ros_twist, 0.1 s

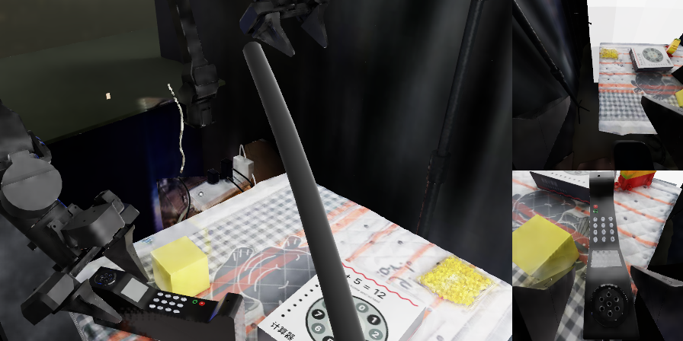R 451 -208 49, 61 35 -71, 50 -87 0, 67. L 352 243 271, 75 -2 -66, -1 -100 1, 86. Camera 874 -377 491, -62 59 -51, 69 72 0

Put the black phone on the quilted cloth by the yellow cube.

right_twist: {linear: {x: -0.033, y: -0.016, z: 0.184}, angular: {x: 0.00, y: 0.00, z: 0.00}}
right_gripper: {position: 0.069}
left_twist: {linear: {x: 0.000, y: 0.000, z: 0.000}, angular: {x: 0.00, y: 0.00, z: 0.00}}
left_gripper: {position: 0.086}
